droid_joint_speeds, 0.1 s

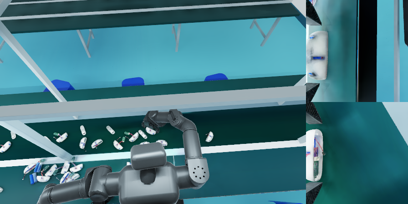R joints -90 -5 134 -65 166 3 -48, 471 -26 2, 0 -1 -100, -48 -88 1, 108. L joints 19 78 -91 -109 -148 54 -62, 54 333 8, 72 0 -70, 1 100 1, 108. Camera -124 -33 1388, 54 -2 -84, -6 -100 -2

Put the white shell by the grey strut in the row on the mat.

[-0.36, -0.16, -0.07, -0.47, -0.12, -0.14, -0.14, 0.00, 0.23, 0.30, -0.03, -0.35, -0.47, 0.07, -0.40, 0.00]
